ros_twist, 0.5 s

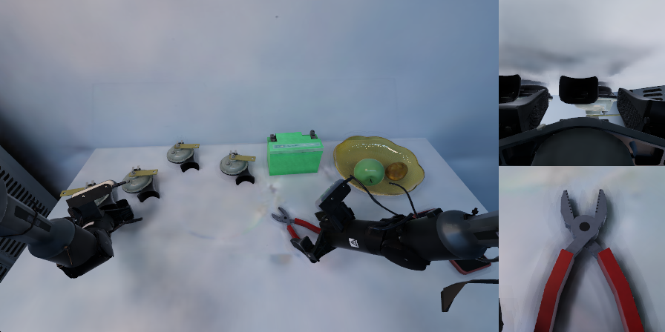R 290 -105 39, 51 48 -72, 69 -73 0, 89. L 358 413 37, 73 42 -54, -50 86 0, 85. Camera 12 24 548, 70 1 -72, -2 -100 -4

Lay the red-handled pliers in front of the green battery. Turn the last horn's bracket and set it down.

right_twist: {linear: {x: 0.001, y: 0.001, z: -0.028}, angular: {x: 0.00, y: 0.00, z: 0.00}}
right_gripper: {position: 0.090}
left_twist: {linear: {x: 0.025, y: 0.013, z: -0.025}, angular: {x: 0.00, y: 0.00, z: 0.00}}
left_gripper: {position: 0.085}
